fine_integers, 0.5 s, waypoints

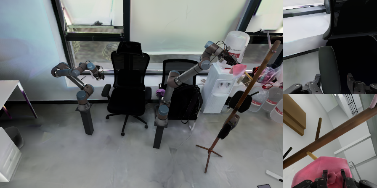R -16 -1037 1106, -48 -84 -25, -55 7 83, 26. L 224 319 502, 43 -15 -89, -9 -99 13, 54. Camera -1464 -446 1932, 73 11 -68, 19 -98 5
-1636,-103664,110601,15749,-9191,85,2645,22436,31884,50216,29184,-839,6699,5419

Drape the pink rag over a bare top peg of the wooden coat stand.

-979,-106660,110496,16217,-8518,-1257,13,22427,31870,50238,29184,-837,6699,5443
